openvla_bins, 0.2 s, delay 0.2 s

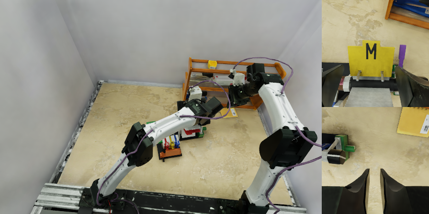R 356 -11 800, -22 20 96, 97 -10 24, 17. L 139 27 811, -16 -29 94, 98 -13 13, 88. Camera 819, 2 -62 -79

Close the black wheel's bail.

128 128 128 128 128 128 53 126 133 118 126 125 128 254
